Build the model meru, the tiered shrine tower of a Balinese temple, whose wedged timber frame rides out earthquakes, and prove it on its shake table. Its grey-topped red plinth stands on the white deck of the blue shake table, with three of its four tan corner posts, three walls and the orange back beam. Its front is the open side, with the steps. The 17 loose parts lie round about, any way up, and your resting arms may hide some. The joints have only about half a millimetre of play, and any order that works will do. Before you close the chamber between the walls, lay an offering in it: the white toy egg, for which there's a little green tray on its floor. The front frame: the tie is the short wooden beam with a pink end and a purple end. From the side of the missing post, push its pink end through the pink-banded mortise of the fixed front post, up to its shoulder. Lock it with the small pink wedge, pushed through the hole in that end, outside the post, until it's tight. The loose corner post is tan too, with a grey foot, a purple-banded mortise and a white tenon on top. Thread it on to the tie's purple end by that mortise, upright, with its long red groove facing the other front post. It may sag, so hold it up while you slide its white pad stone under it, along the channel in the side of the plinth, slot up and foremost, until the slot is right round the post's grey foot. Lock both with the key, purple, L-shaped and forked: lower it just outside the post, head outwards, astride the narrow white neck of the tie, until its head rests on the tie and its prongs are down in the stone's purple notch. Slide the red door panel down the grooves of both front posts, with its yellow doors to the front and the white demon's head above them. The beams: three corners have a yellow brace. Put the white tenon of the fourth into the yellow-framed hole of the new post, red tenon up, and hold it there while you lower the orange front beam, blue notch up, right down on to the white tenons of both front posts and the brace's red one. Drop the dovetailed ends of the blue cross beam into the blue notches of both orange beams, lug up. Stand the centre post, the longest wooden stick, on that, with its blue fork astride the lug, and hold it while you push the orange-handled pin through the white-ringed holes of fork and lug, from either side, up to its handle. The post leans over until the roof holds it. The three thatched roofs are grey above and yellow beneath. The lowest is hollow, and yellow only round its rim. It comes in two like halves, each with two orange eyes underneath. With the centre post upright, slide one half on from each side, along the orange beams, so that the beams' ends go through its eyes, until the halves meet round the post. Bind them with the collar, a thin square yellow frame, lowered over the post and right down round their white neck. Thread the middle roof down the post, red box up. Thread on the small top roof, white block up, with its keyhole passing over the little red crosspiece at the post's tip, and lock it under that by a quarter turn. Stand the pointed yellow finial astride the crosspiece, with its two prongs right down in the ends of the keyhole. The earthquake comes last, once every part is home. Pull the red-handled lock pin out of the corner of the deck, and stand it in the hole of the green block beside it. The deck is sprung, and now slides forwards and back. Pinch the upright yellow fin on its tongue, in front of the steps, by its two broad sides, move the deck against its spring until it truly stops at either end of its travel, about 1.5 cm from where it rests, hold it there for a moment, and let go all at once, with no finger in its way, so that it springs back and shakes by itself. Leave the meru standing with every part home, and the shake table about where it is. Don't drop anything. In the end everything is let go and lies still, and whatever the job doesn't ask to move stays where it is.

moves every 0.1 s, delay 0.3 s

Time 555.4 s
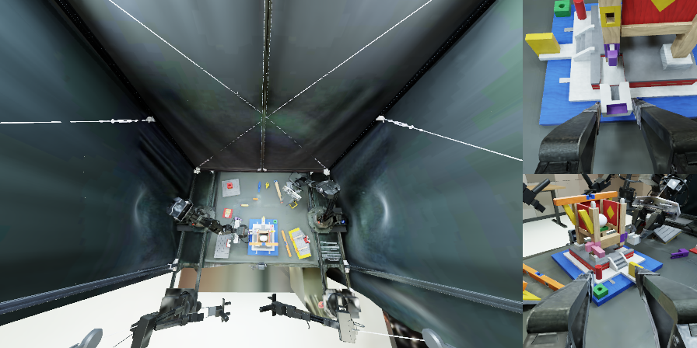C565 R541770315441500419419499559042 L481794270579561498498499400029

R440507466508478497500
R442505458508479498500
R444503453508480499500
R449502447508481500500
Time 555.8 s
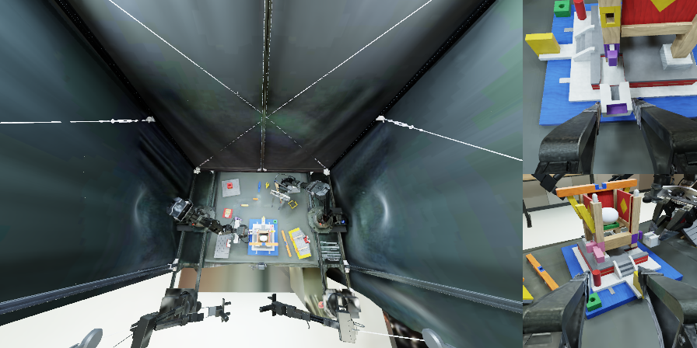C565 R522773305465510407406502535043 L481793270579561498498499400029

R452500444508483501500
R460499450507486502500
R466498459506489502500
R479497477504494502500
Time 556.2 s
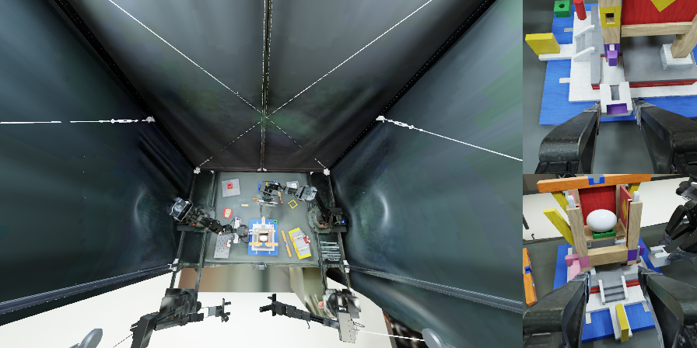C565 R505775287488519403401502512043 L481793270579561498498499400029

R489496491502498502500
R494496499
R495496500
R496496500
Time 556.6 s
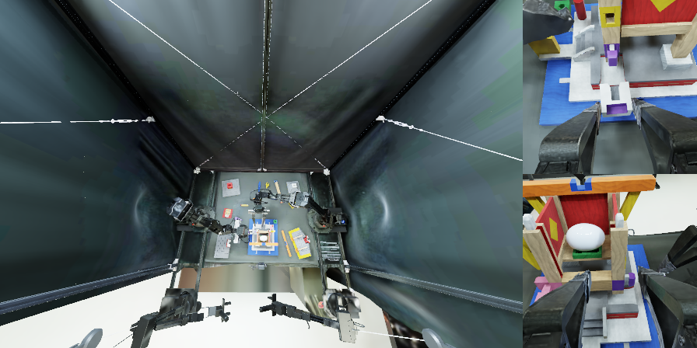C565 R498775276499524403400501502043 L481793270579561498498499400029

R496496499
R497496500
R498497500
R499498499
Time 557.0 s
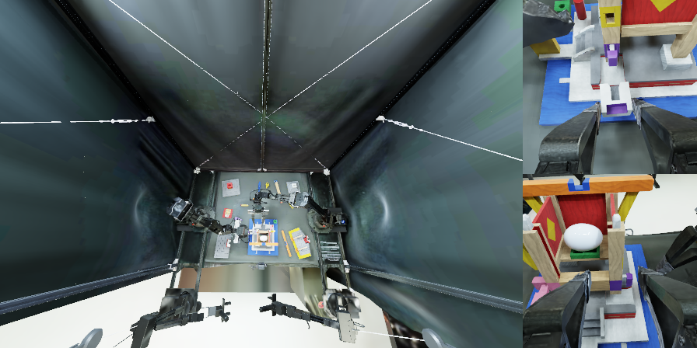C565 R497775276498524403400500502043 L481793270579561498498499400029

R499498499
hold
hold
hold
hold
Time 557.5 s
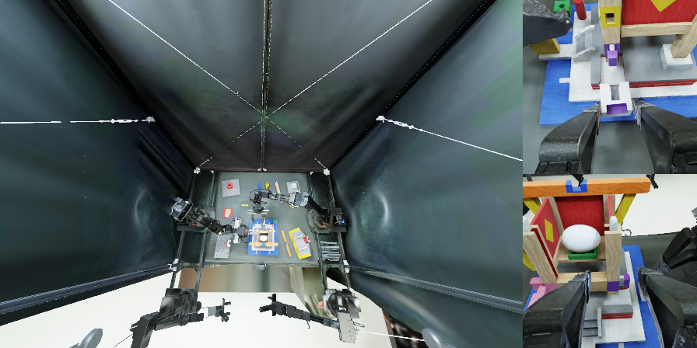C565 R496774276498524403400500502043 L481793270579561498498499400029

R499501496
R498503491
R499504486
R500504484500500500500
R501505485
R502503489
R503502491
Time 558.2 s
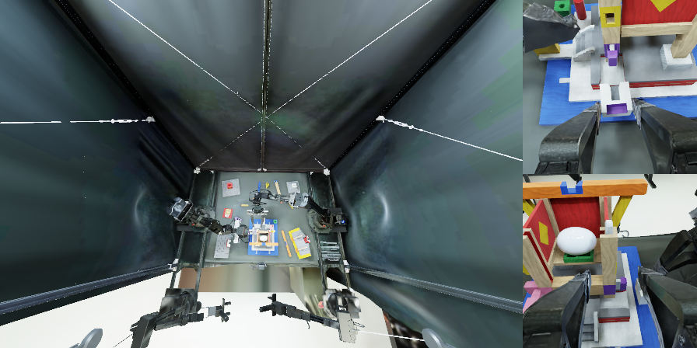C565 R495775274497524403400499503043 L481793270579561498498499400029

R503502491
R503501490500499499500
R503499491
R504500492
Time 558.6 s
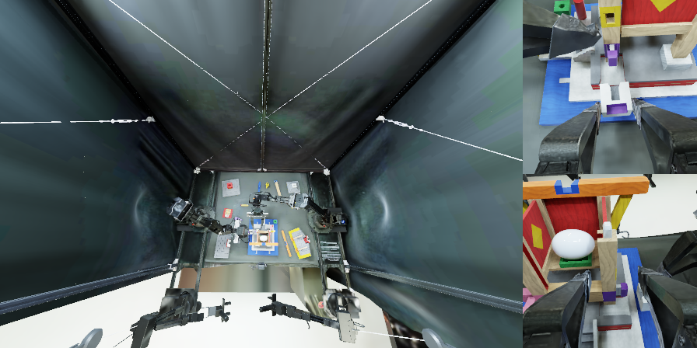C565 R495777271496524403400500504043 L481793270579561498498499400029

R504500492
R503499494
R503498495
R504498496
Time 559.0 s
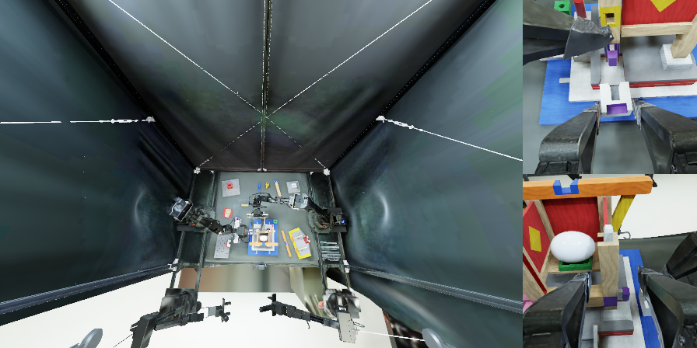C565 R495777269497525403400501504043 L481793270579561498498499400029

R504497496
R502496498
R501496499
R501498499500500501463
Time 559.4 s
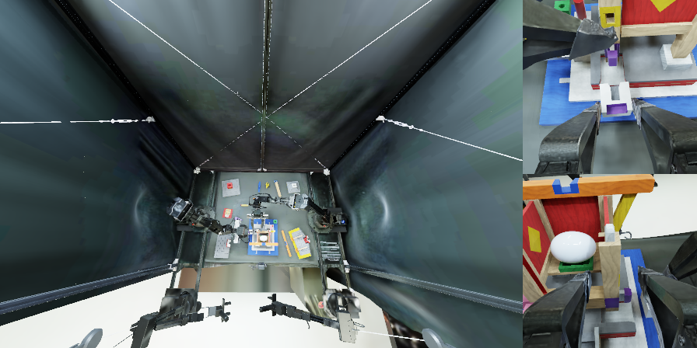C565 R496778269497524403400502503043 L481793270579561498498499400029

R501499499499500500463
R501500500500500500476
R500500501500500500491
R500501501500500500491
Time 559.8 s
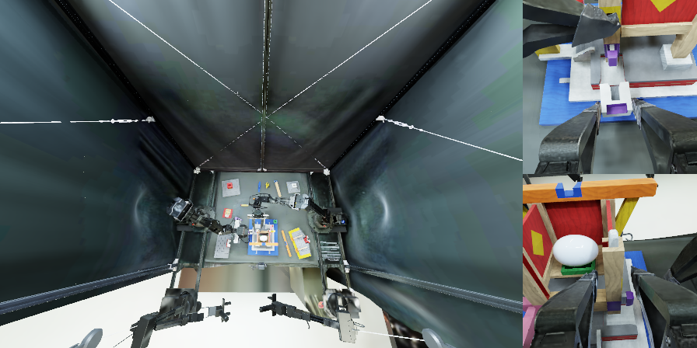C565 R496777268497524403400501503016 L481793270579561498498499400029

R500501500500500500491
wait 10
R500499500 L502501501
L503503502
R500499499 L506505500499501500490
R500498499501500501490 L507506501500501500490
R500498499 L507505501500502500490
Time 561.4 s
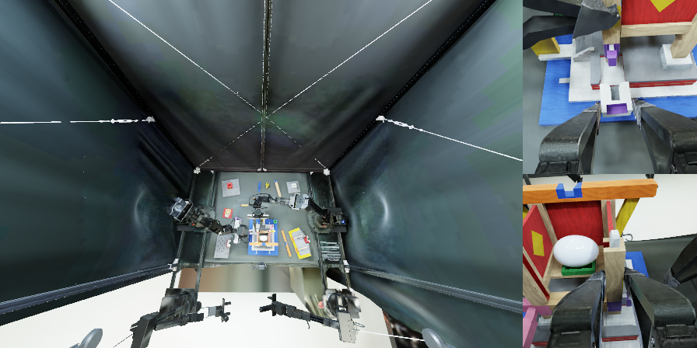C565 R496777268497524403400501503015 L482794270579561498498499400029

R501497500 L507503500
R501496500502499501490 L507503500501502500490
R501496500 L506502500
R500496499 L504499500
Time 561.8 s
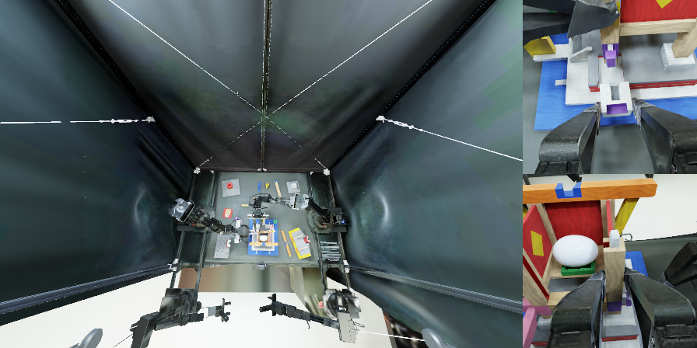C565 R496777268497524403400501504015 L483796270579561496496498400029

R500496499 L502499500
R500497499
R500497499 L502499501
R500497499 L502499501
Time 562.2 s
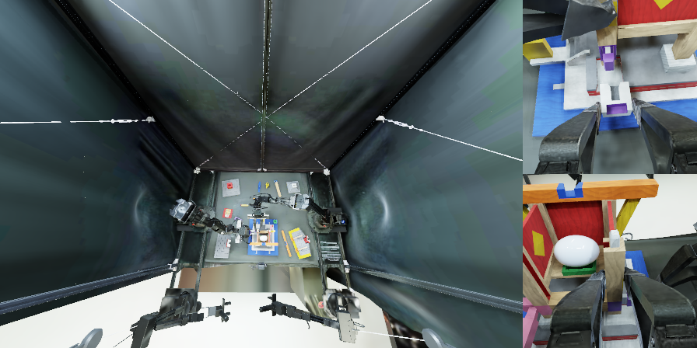C565 R496776268497526403400500503015 L484796270579561496495500400029

R500497499
R500496500
R500498500
R500498500
R500498500
R500498500
R500498500
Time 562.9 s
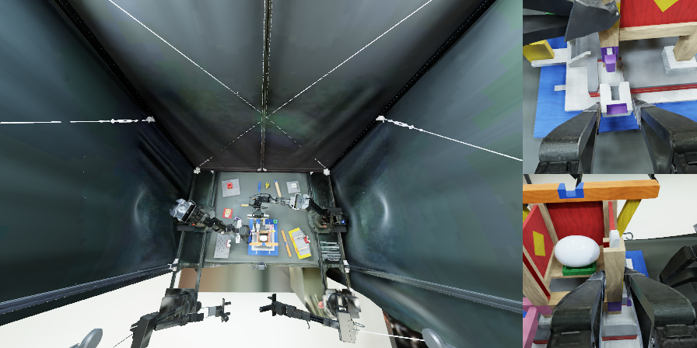C565 R497776268497526404400500503015 L485796270579561496495500400029

R500498500
hold
hold
R500498500
R500497501
R500498501
R500498501
R500498501
R500498500
R500498500
R500498501
R500498501
R500498501
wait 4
R500498500 L501500500
L502500501
L503501501
L504501501
L504500500
L504500499
L505500499
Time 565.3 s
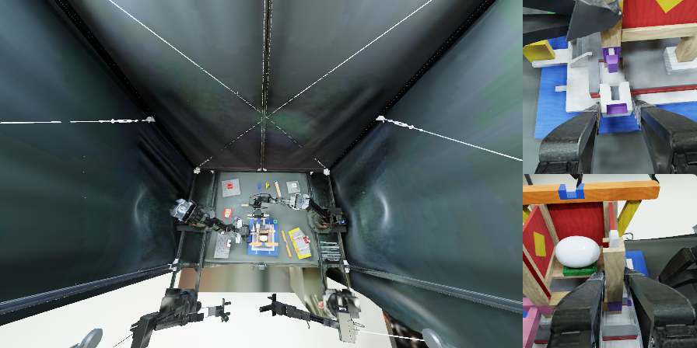C565 R497776268498526404400500503015 L485796270579561496495500400029

L505500499
L505500499
L504500499
L504501499
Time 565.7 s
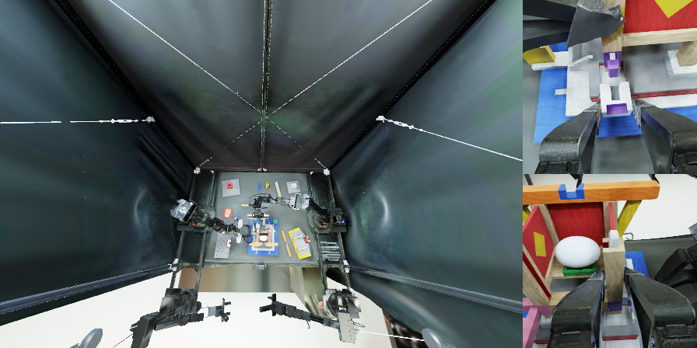C565 R497776268498526404400500503015 L487796270579561496495499400029

L505500499
L503500498
L502500499
hold
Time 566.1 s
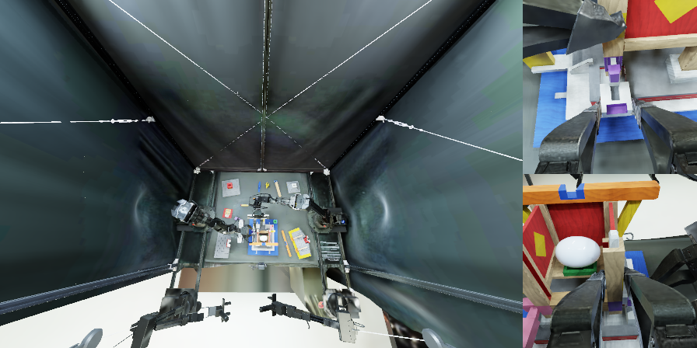C565 R497776268498526404400500502015 L488796270579561496496499400029

hold
L501500498
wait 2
L502500499
L504500499
L506500499
L508500500
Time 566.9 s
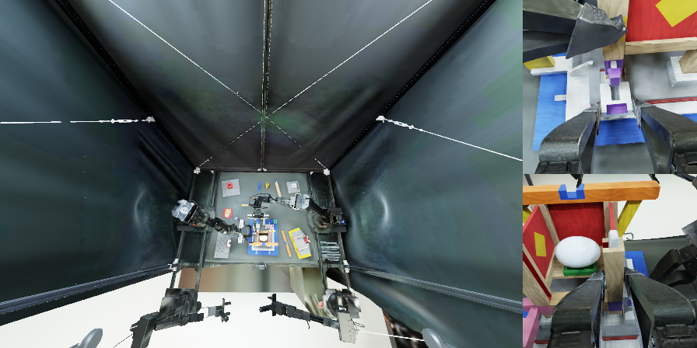C565 R497776268498526404400500502015 L489796270579561496496499400029

L506500499
L507499499
L507499499
L506499499
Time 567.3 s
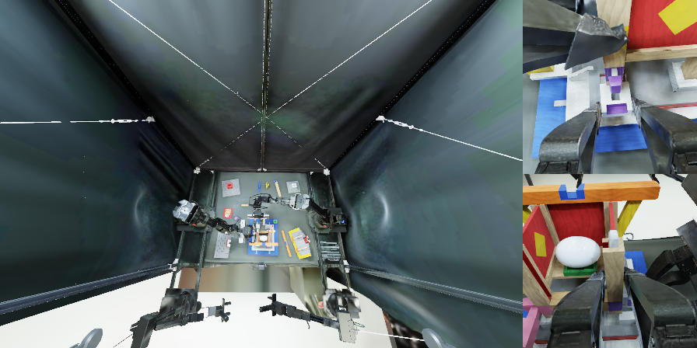C565 R497776268498526404400500502015 L491797270579561496495499400029

L506500499
L507500499
L506499499
L507499499
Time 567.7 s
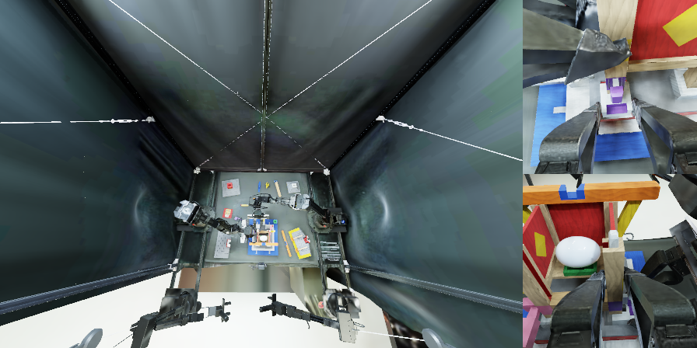C565 R497776268498526404400500502015 L493797270579561496496499400029

L507499498
L506499498
L500500500
L500500500
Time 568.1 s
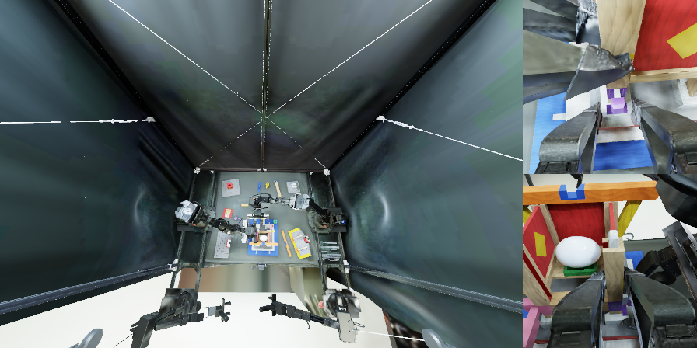C565 R497776268498526404400500502015 L495797270579561496496499400029

L499500500
hold
R499499499500501501519 L499499500500500500514
R499499500500501501519 L499499500500500500509
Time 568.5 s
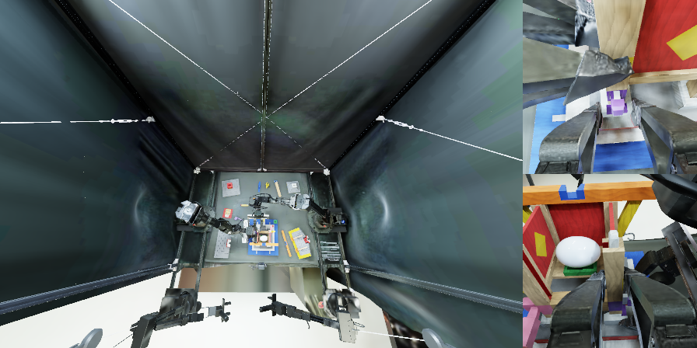C565 R497776268498526404400501502015 L496797270579561496495499400029

R500504501500500500513 L499500500500500500505
R502520502501500496500
R502521501502500496500
R501519501501500496500
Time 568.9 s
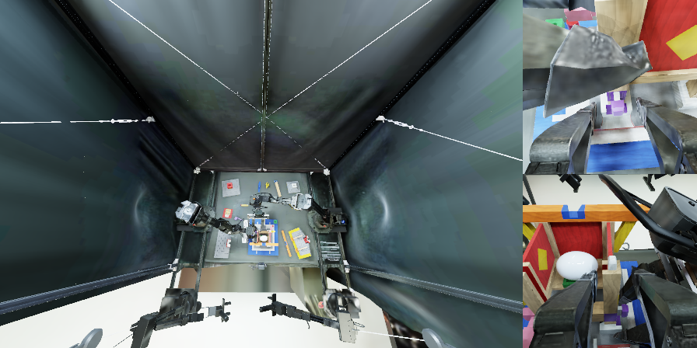C565 R496770267496524403400496503032 L496797270579561496495499400038

R501514501501500497500
R501508501
R500504501
R501502501 L498500500
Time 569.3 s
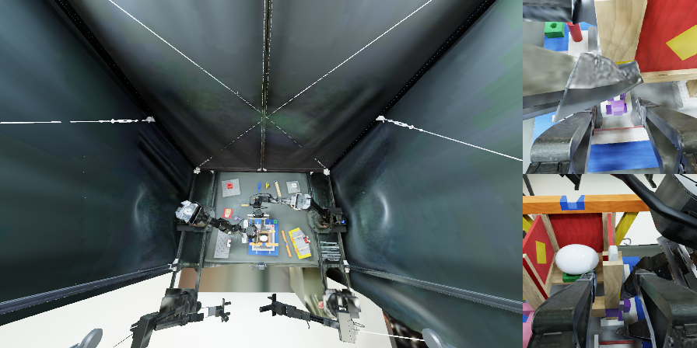C565 R497774268497526403400499503032 L496797270579561496495499400038

R501500503 L497499499
R501497509499500500500 L493497500
R502495515 L490493499501501500500
R500494521500500499500 L485489498
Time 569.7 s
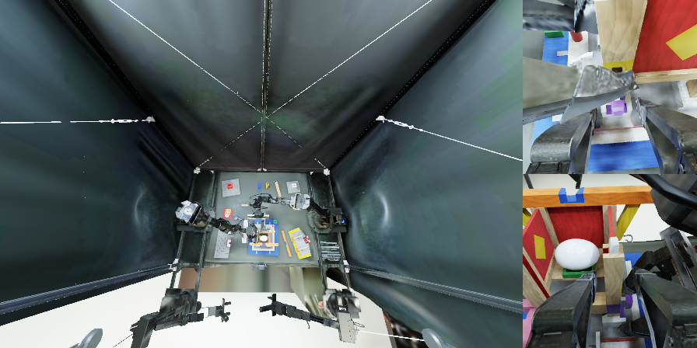C565 R497775268497526404400499503032 L495797270579562496495499400038

R498494524501501499500 L481488499499501501500
R494498523505503496500 L479488498495501502500
R492502518509505493500 L478491498492500504500
R490507514514507489500 L476496499488500506500
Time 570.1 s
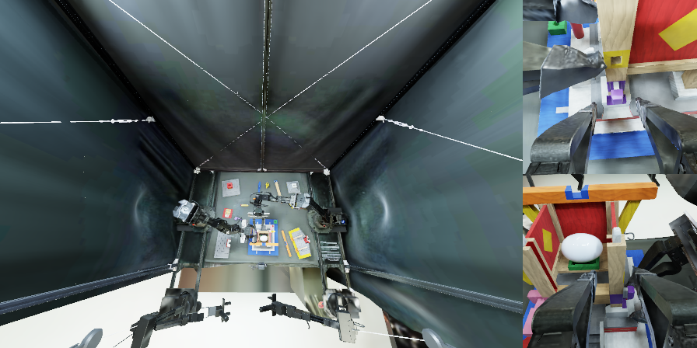C565 R497774273498525403400501503032 L491794270579562496495500400038

R489509513518509487500 L473500500486500508500
R487508515521512486500 L466505507487499512500
R486505517523513487500 L460509511489498515500
R483498520525516488500 L459509511493498515500
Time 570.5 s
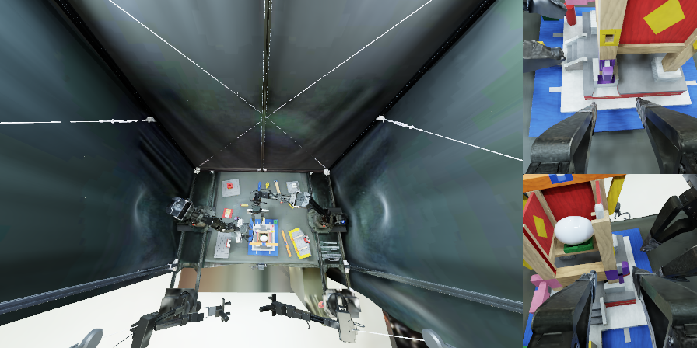C565 R495779279496540408402516512032 L483791268575565486496484401038

R481495522526518490500 L463508508495500514500
R485489514518512496500 L474505505499500510500
R483486518518514498500 L483498498503503509500
R479484524521520497500 L488492490506507508500
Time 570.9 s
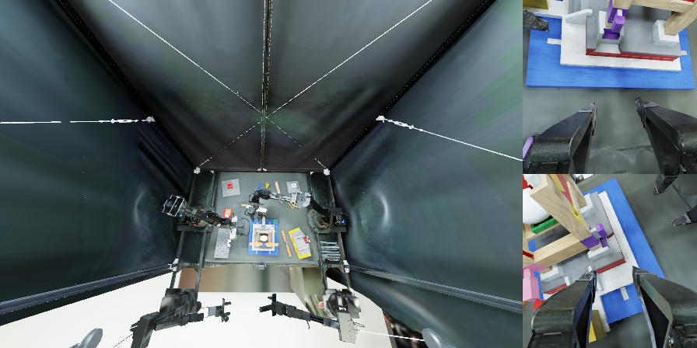C565 R491785287491565425412530537032 L469793271564574478501471404038

R475482527523525497500 L496480482508510507500
R475481524522527498500 L502471479508510506500
R477488515519528498500 L506462481509507504500
R479495508518530497500 L507457485509504503500
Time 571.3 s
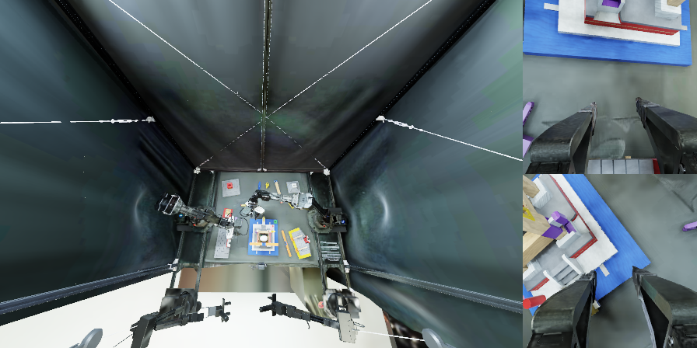C565 R486787295484582445427528563032 L464791268554582478501474404038

R480501501516531498500 L509452490510500500500
R481505498514532499500 L510449495511498498500
R481505496513532502500 L509445500511495496500
R480507496512532504500 L507443504511492495500
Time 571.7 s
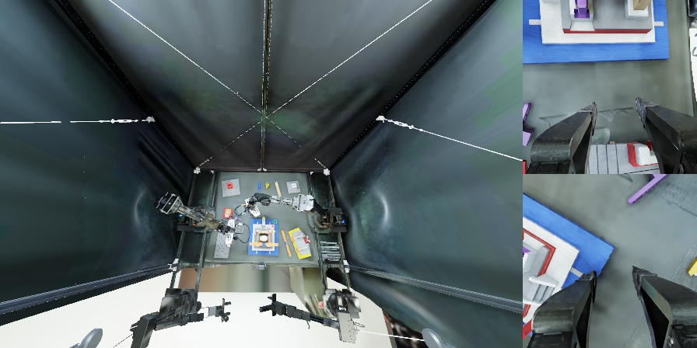C565 R480790299477593472460517590032 L465778263548586485498484401038

R478507493511531507500 L507437508510489492500
R477507490510529510500 L506432510509487490500
R477506486508526513500 L509430510506487486500
R476503484506524515500 L511432509503488484500
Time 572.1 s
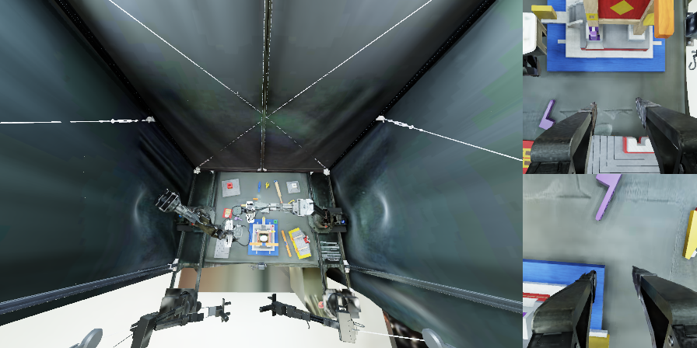C565 R476793299471596494498505600032 L466762264552586498505495400038

R480501486505519514500 L509455505501493489500
R484501490505515512500 L506478503501497494500
R490498495504507508500 L504491500
R494497498503502505500 L503495499
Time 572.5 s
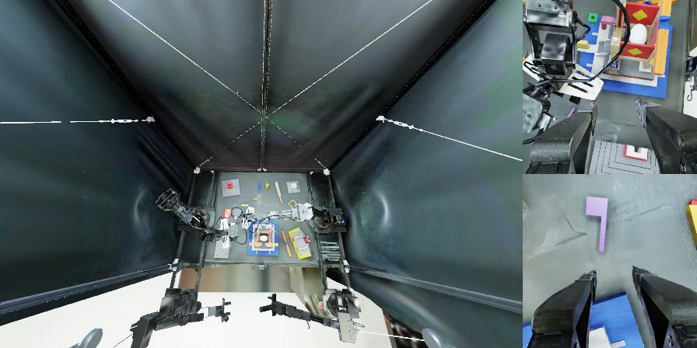C565 R468797294460590515537500593032 L469739267564576512520499402038

R495495500502500503500 L503495499
R496494499 L503495499
R496494498 L502497499
R496493498
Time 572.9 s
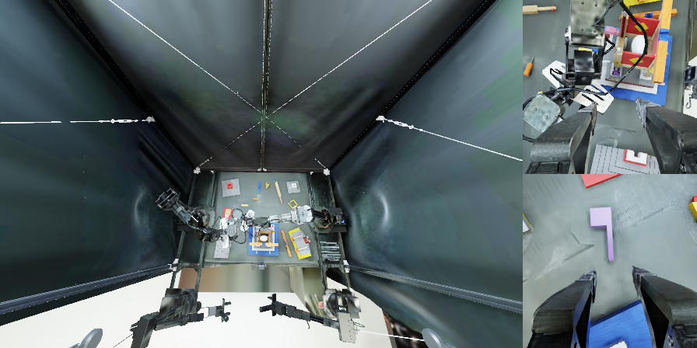C565 R467798293456588521543500590032 L469737268565575513521499402038

R496494497
R497495498
R497495499
R498495499
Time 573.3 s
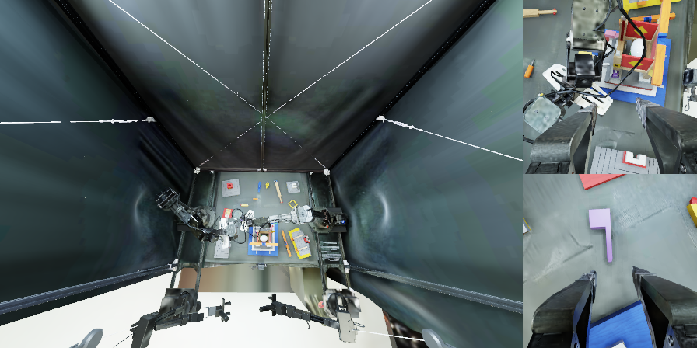C565 R467798293456587522543499590032 L470736268565575513521499402038

R498495500
R499497500
R498496500
R499498500
R499497501
hold
R500498500
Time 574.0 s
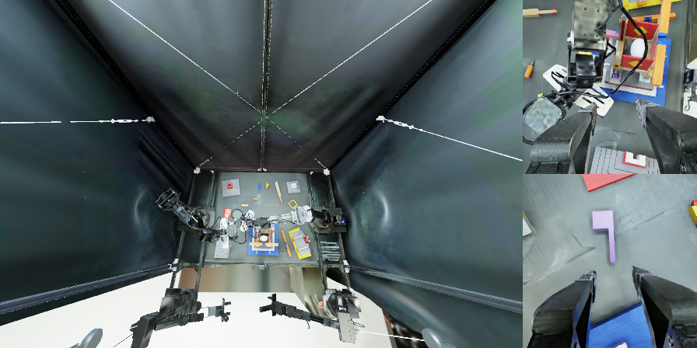C565 R466797292455587522543500590032 L470736268565575513521499402038

R500498500
hold
R498502501
R496505502
R493510504
R493518505
R495520506
R496520505
R497518506
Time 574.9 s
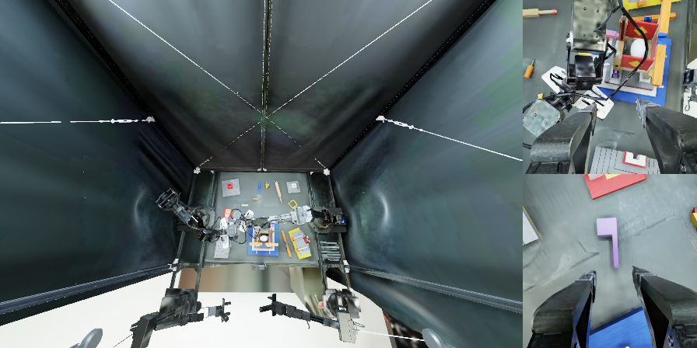C565 R464797292453586521543501590032 L470736268565575513521499402038

R497517507
R498517508
R497517509
R498517508
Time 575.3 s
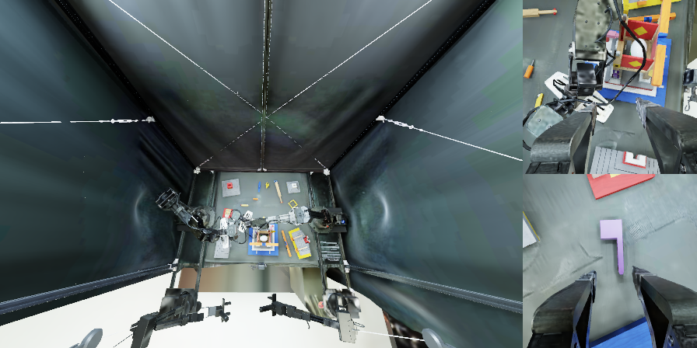C565 R462801292453586521542501591032 L470736268565575513521499402038

R499515508
R500512507
R501510507
R501510507
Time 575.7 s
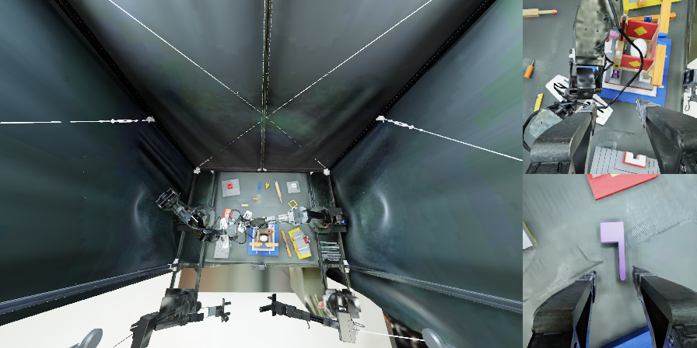C565 R461803292453586521542501591032 L470736268565575513521499402038

R501509507
R502510507
R501507506
R501504503500500499467
R500502501500499500467
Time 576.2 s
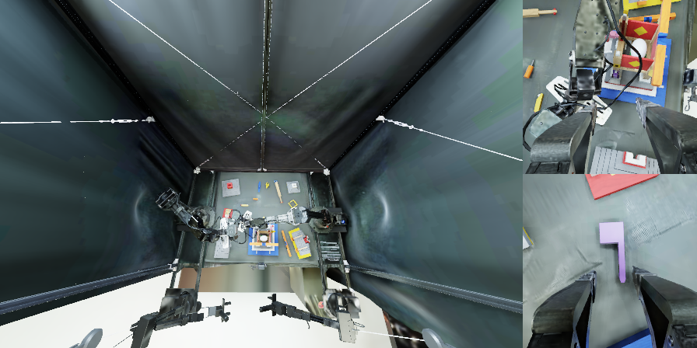C565 R461805293454586521543501590032 L470736268565575513521499402038

R500501499500500500481
hold
hold
hold
